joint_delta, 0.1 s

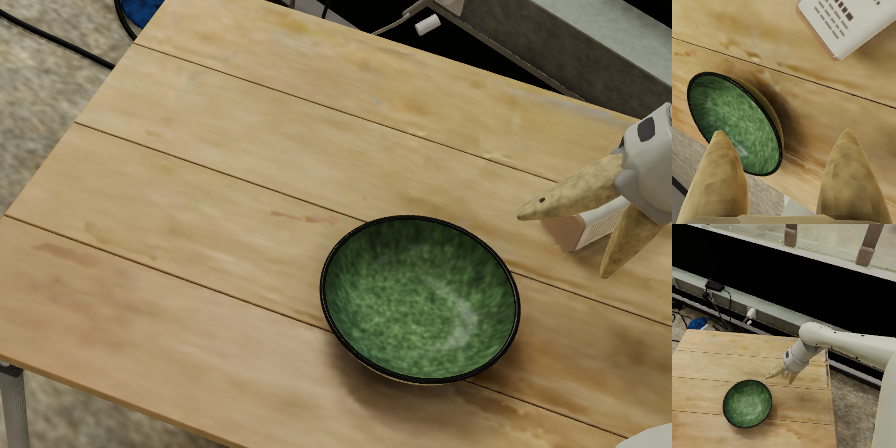R joints -13 48 43 84 3 55 19, 514 -28 91, -16 49 -86, -4 -87 -49, 105. Camera -151 168 853, 63 3 -78, 19 -98 11

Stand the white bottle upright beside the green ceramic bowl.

R539554460373489591608501
